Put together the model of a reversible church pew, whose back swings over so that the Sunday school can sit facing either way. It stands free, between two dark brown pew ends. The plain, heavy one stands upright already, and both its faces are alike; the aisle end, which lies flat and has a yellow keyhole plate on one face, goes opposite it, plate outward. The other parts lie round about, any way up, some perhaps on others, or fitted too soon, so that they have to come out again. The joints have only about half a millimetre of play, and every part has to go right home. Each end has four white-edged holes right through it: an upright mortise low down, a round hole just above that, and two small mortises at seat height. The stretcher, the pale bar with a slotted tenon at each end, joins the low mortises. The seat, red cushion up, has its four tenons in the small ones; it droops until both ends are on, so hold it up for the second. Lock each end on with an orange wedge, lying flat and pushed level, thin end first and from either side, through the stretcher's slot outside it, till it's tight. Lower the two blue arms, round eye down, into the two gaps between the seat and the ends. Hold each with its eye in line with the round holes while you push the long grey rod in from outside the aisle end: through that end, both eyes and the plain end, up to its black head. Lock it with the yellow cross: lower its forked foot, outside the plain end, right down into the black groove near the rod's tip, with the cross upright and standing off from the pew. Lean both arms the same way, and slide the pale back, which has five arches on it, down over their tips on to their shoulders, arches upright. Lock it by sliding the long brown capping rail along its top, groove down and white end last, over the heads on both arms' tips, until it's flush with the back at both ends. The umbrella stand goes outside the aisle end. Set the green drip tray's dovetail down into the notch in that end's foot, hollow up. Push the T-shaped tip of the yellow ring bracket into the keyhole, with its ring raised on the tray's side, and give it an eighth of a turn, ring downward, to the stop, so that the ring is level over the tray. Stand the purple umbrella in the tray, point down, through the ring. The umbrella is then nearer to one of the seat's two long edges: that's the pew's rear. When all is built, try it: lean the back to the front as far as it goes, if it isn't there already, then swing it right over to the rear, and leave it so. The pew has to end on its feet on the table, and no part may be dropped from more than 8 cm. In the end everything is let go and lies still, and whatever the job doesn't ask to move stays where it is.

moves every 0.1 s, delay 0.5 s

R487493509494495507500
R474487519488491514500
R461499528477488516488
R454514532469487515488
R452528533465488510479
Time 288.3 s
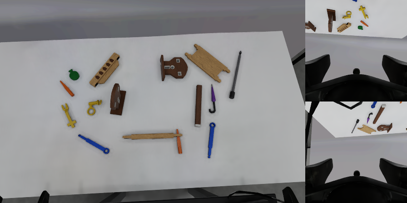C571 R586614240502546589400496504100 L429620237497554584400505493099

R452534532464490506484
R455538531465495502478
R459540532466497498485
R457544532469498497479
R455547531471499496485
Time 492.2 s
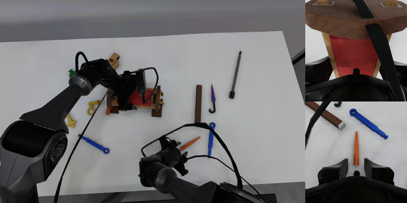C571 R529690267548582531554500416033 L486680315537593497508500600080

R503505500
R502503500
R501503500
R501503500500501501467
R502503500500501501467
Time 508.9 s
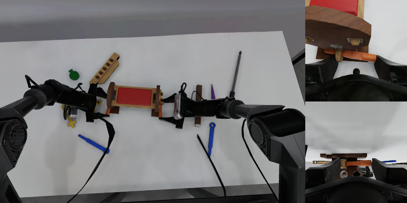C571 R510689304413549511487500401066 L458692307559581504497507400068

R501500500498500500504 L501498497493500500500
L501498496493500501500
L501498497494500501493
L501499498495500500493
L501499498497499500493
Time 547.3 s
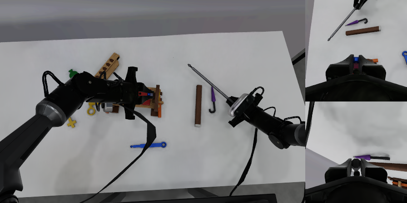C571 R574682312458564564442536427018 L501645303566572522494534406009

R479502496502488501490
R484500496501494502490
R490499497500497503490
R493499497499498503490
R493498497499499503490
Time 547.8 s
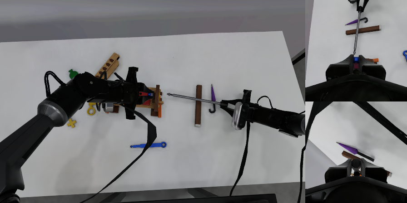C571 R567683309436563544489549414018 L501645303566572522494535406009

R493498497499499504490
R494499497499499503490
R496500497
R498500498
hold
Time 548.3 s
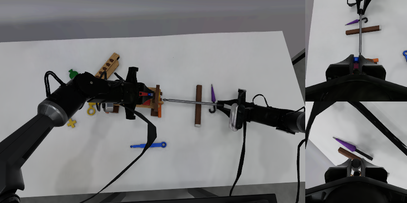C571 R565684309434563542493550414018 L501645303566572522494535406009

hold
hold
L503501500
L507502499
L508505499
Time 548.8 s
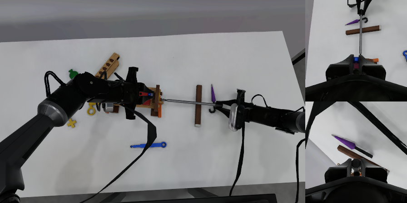C571 R563683308432561541492550414018 L501645303566572522494535406009

L507507499
L504510500
L502513501
L501515500
L500517498
L500519497499499500492
L501520496
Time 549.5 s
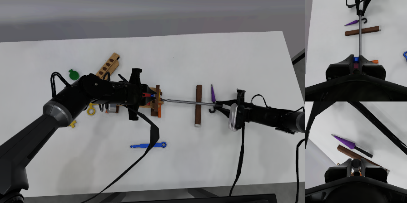C571 R563683308432561541492549413018 L503647303566572522493536407009

L501515496
L500514497498499501492
L500513497
L500514497
L500511496
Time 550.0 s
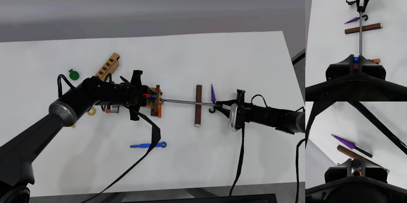C571 R563683308432561541492549413018 L503651304566572523492537407009

L500510496
L500511496
L499513496
L499513496
L499510496
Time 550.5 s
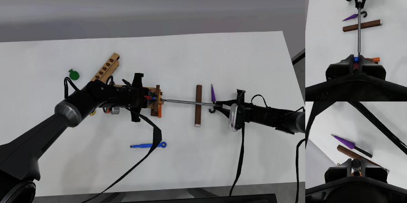C571 R563683308432561541492549413018 L503656304565573524492537407009

L499506496
L499504496
L499504496
L499504496
L499504497
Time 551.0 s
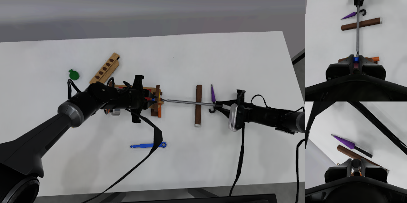C571 R563683308432561541492549413018 L504659304565573524492537408009

L500502498
hold
hold
hold
R498501500 L499501500
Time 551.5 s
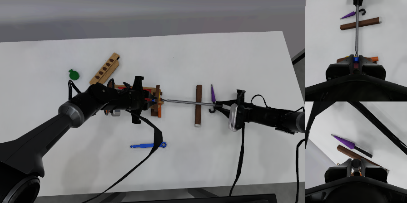C571 R563683308432561541492549413018 L504660303565573523493536407009

R497501500 L499502500
R496501500
R496502500
R498502501
R499501502
R501501502
R501501502
R501501502
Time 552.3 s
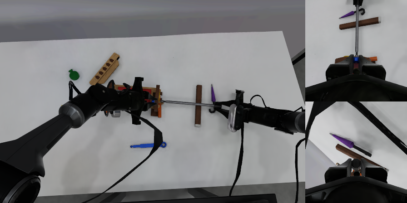C571 R562683307432561540493549413018 L503660303565573523493536407009

R501501502
R501501502
hold
hold
hold
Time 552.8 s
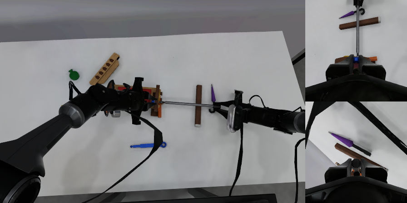C571 R561683307432561540493549413018 L503661303565573523493536407009

R498501501
R495502501
R491502502
R489502502
R489501502
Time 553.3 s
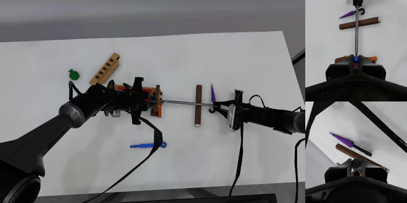C571 R561683308432561541492549413018 L503661303565573523493536407009

R490501501
R491501501
R492501501
R492500501
R492500501
R492501501
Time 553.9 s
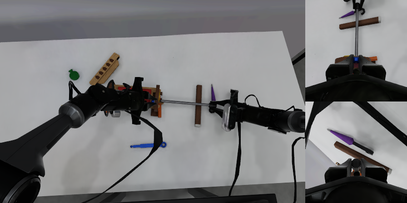C571 R557684308432561541492549413018 L503661303565573523493536407009

R493500501
R496500500
R498500500
R498500500
R498500500
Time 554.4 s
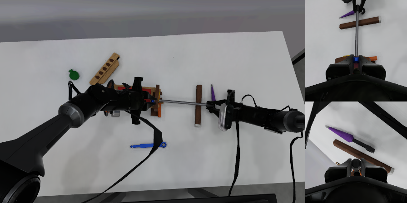C571 R554684309432561541492549413018 L503661303565573523493536407009

R498500500
R498500500
R498500500
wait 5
R495499501
R492497503501498500490
R487497504
R483497503
R477497502 L502500499
R472497501 L503500497
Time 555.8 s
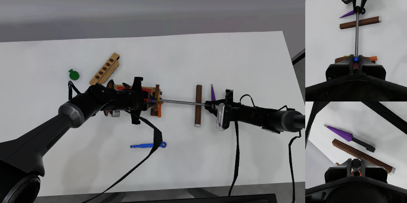C571 R554684309433562541491549413018 L503661303565573523493536407009

R474497502 L502500498500501500514
R473497502 L502500498500501501514
R474498502 L502500498500501501510
R476498503
R486498503 L497500503
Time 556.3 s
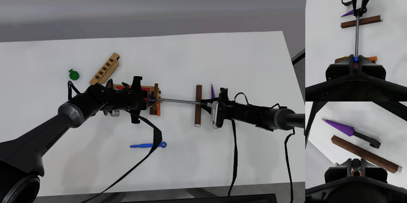C571 R547684310433562541492548413018 L503660304564573525494537407009

R488499503 L497499503
R489499504 L497499503
R488499504 L498499503
R494499504 L498499503
R497500504 L499499503
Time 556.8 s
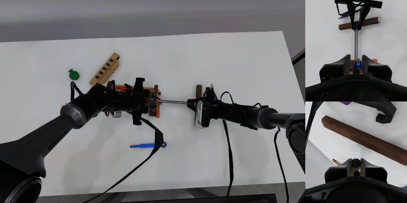C571 R535684310432562540494549413018 L504661303564573523492536407021

R498500504 L499499502
R496500504
R496500504
R496500504
R497500504
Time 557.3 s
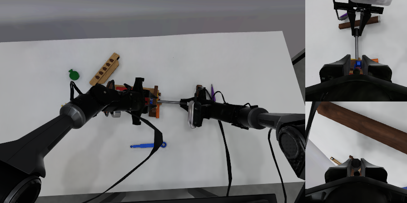C571 R530684310432562539495549413018 L504661303564573523492536407021

R500500504
R502500504
R504500504
R505500504
R505500504
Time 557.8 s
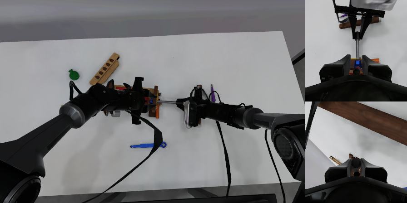C571 R526684311432562539495550413018 L503661303564573524493536407021

R506500504
R506500504
R504500503
R504500503
R504500502
R503499502
R503499502
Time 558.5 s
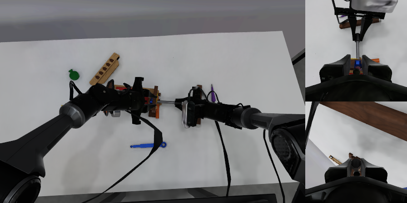C571 R525684311432562539495550413018 L503661303564573524493536407021

R503500502
R503500502
R502499502
hold
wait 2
L491489497
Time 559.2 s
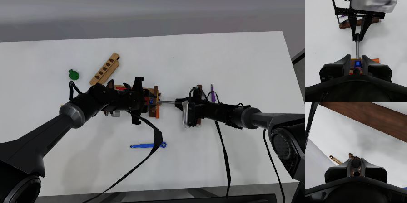C571 R525684311432561539494549413018 L503661303564573524493536407021

L481478494
L479475491510507507500
L480478489519513514500
L483488488525518520500
L485495487528520523500
L486500488528522524500
L487502488528523524500
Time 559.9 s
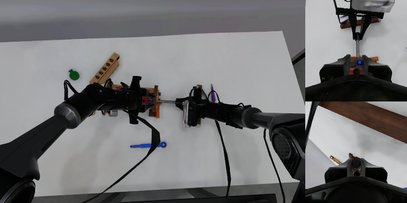C571 R525684311432562540494550413018 L499656303563574525491539408021

L487503488527525523500
L487504488527526523500
L488505487526527523500
L489506487525528522500
L490507487525529521500
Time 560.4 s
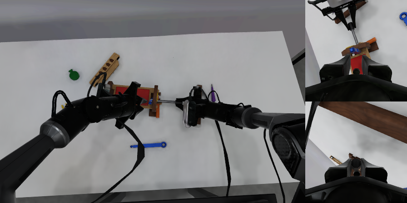C571 R525684311432562540494549413018 L492654298548581534453556432021

L490508487524530521500
L491509486523532520500
L492510485523533519500
L493511484522535517505
L493512483521536516505
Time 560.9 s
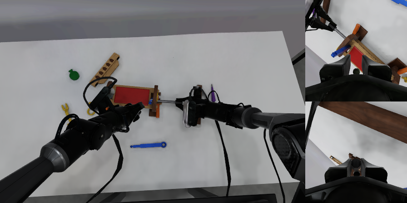C571 R525684311432562540494549413018 L486657293537582543420552470021

L493514482519537514500
L493516481517538513500
L494521479515539510500
L494526475512540509500
L496530472509542504500
